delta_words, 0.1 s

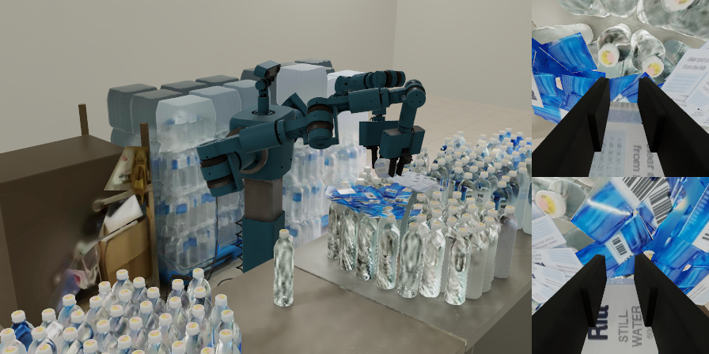R 433 655 1840, -8 98 17, -90 0 -43, 23. L 393 660 1930, 2 98 -22, 90 8 43, 22. Base. Camera 984, 0 34 94, 100 0 0

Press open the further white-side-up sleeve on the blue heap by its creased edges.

R down 12 away 1 tipaway 0 close 1 L down 7 near 1 tipaway 0 close 1 B500500500
